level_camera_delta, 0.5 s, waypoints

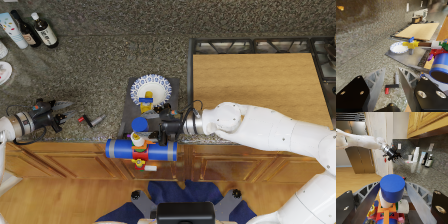R -143 772 381, -96 26 10, 10 0 99, 52. L -420 839 502, 62 49 61, 60 19 -77, 33. Camera 1031, -6 87 49, 100 7 0

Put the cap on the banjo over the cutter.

R487508487500498499460 L500500500500500500501
